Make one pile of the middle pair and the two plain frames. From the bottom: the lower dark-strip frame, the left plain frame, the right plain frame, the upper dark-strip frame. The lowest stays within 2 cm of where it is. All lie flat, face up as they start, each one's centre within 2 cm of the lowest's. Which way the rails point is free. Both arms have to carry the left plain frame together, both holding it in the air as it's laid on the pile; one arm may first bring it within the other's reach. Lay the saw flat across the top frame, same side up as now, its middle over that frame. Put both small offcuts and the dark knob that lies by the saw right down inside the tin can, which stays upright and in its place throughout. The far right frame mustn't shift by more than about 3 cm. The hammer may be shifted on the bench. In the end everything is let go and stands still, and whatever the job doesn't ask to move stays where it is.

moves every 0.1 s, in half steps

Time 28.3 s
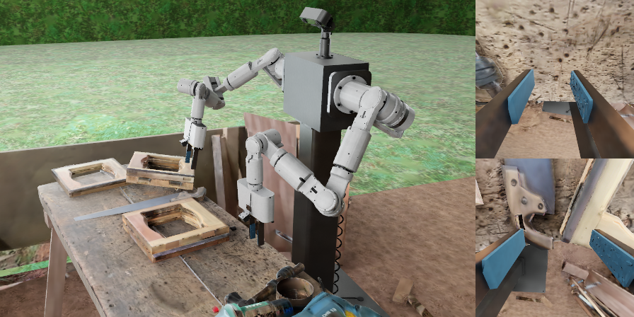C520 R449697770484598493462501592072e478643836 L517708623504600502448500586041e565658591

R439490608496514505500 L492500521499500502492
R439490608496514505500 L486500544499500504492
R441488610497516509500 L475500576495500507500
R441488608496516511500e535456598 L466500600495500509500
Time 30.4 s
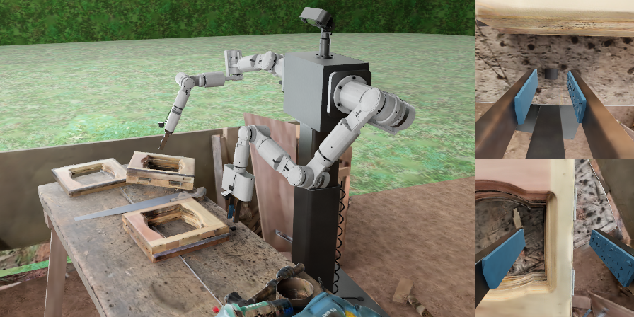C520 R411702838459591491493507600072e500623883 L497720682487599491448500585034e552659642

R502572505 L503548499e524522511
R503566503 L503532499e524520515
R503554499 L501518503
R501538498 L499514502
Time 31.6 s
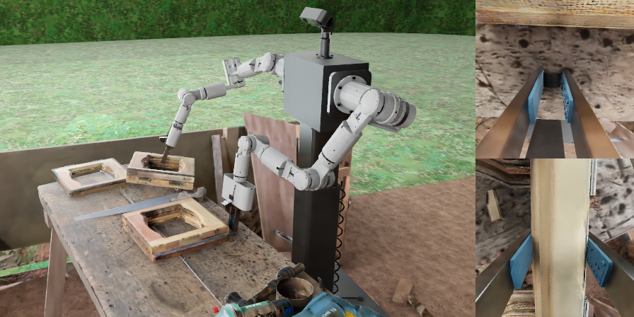C520 R411719838459591489492508599045e501631880 L497728682487599491447500585019e557663646

R500500500500500500460
R500500500500500500460
hold
L500478500
L500456500
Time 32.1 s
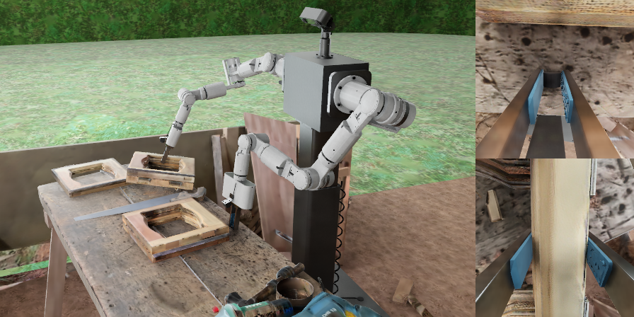C520 R411719838459591489492508599045e501631880 L497725682488599491447501585019e556663645

L504428484
L507406469503502499490
L519436430504506495490
L529470398503508492490
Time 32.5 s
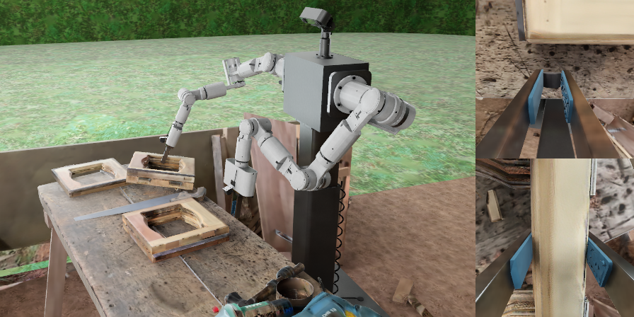C520 R411719838459591489492508599045e501631880 L500710671489599494450500587019e554662638

L534486385503506491490
L535492385505508491490
L535494385505508491490
L534494385503506491490e519496396
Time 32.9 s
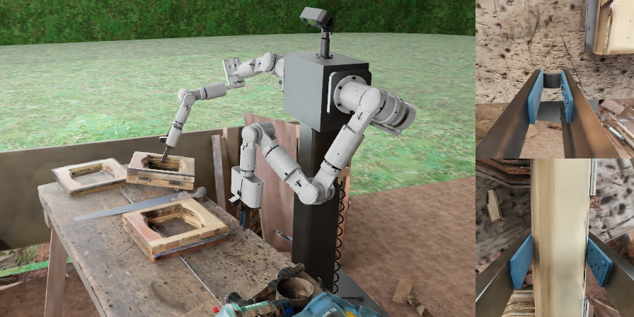C520 R411719838459591489492508599045e501630881 L508708647496600498455500589019e559665619

R500486500 L536494383503506491490e522490393
R501472498 L537494381503508491490
R503448492 L537496386503506491490
R504426482 L539496387503506492490
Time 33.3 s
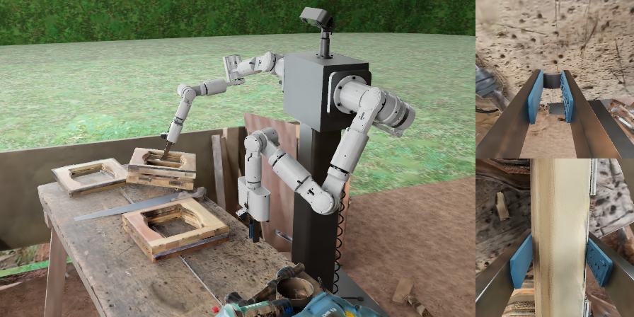C520 R413712838460591490492507599045e501628881 L516707622503600501461500592019e566662598

R507434451500498500490 L540496385e554480405
R511450423501494498490 L542498385499502502490e565478404
R511472406501490498490 L546498387499504504490
R509490399501490498490 L547500387
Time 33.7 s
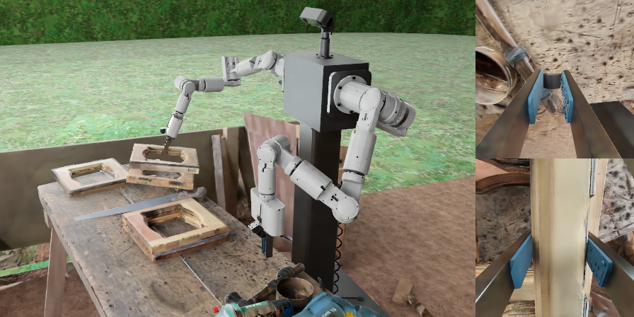C520 R415703821462592490487506599045e495630876 L525706597502600501463500593019e580659580

R512496396501490498490 L547500387499502502490
R510496395501490498490 L549500388499504504490
R510496395503490499490 L544510401
R510494395501490498490 L539520410497500501490
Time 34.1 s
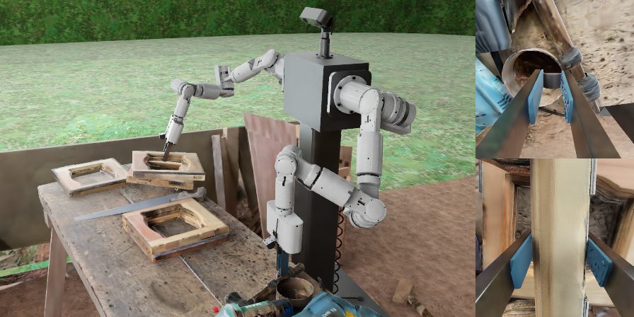C520 R418703800464593489479504598045e487639862 L535708574500600500466500594019e594657572

R512494396501490496490 L524550447
R512496396501490498490 L511574483
R512496396501490498490 L505564498
R513498394501490496490 L502548501
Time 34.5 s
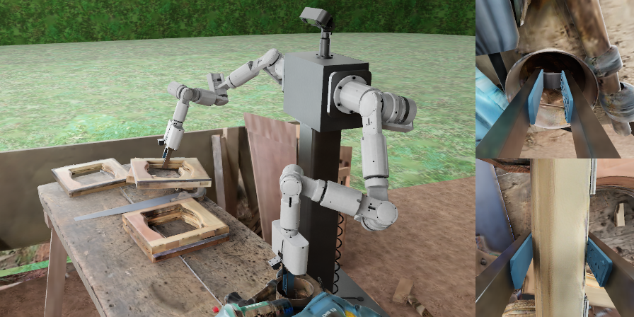C520 R421703778468594488472503596045e481643844 L537720569500600500466500594019e601659572

R514496392501490498490 L500534500
R515496395503490499490 L500524500
R515496395503490499490 L500512500500500500514
R513494394501488498490 L500502500500500500514
